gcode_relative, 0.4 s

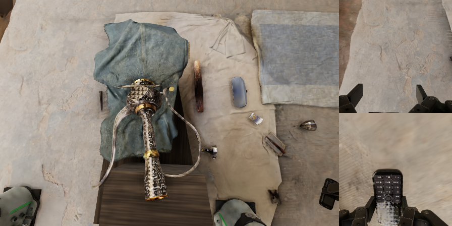R 126 -825 67, -24 11 -97, -43 -90 0, 46. L 345 528 381, 46 -1 -89, 0 -100 1, 88. Camera 297 -196 685, 20 3 -98, 5 -100 -2

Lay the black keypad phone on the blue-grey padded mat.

T1 G91 G1 X27.6 Y6.7 Z3.1 A0.1 B-0.3 C1.2 S6.1
